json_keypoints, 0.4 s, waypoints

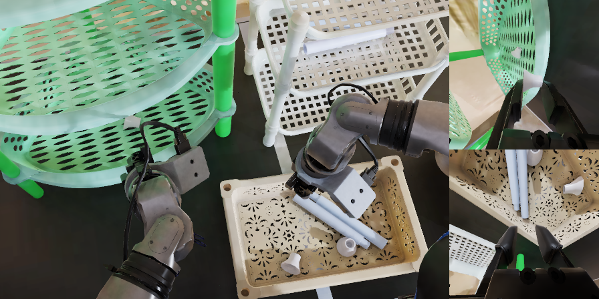R 257 10 90, -2 -3 -100, -59 81 -2, 29. L 327 269 142, 62 15 -77, -76 -10 -64, 25. Camera 41 207 848, 37 -9 -92, -22 -98 1
{"right": {"points": [259.5, 14.1, 209.9, 271.7, -9.9, 90.3, 242.5, 29.9, 89.6]}, "left": {"points": [252.2, 250.1, 234.1, 309.4, 266.2, 127.5, 343.8, 270.9, 156.1]}}

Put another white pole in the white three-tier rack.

{"right": {"points": [257.4, 23.2, 197.2, 268.7, -8.5, 79.3, 235.7, 29.8, 76.7]}, "left": {"points": [252.2, 250.2, 234.2, 319.0, 267.6, 135.5, 334.2, 269.6, 148.2]}}
